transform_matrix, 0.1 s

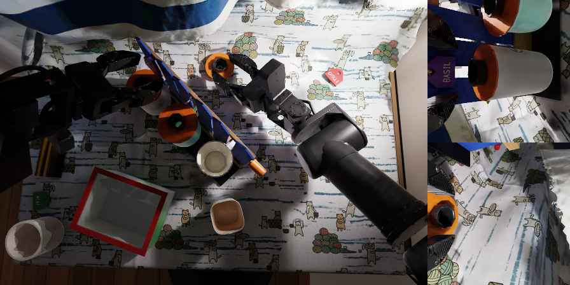R 458 13 43, 66 66 -36, 70 -71 -1, 55. L 375 170 193, 55 -56 -62, 71 70 0, 63. Camera 157 24 691, 15 2 -99, 2 -100 -1
right matrix: 0.262 0.701 0.663 0.458 0.247 -0.713 0.657 0.013 0.933 -0.009 -0.360 0.043; gripper: 0.055
left matrix: -0.437 0.712 0.550 0.375 0.441 0.702 -0.559 0.170 -0.784 -0.002 -0.620 0.193; gripper: 0.063

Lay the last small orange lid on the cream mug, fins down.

right matrix: 0.256 0.709 0.657 0.462 0.256 -0.705 0.661 0.017 0.932 -0.001 -0.362 0.037
left matrix: -0.437 0.712 0.550 0.375 0.441 0.703 -0.559 0.170 -0.784 -0.002 -0.621 0.192; gripper: 0.064
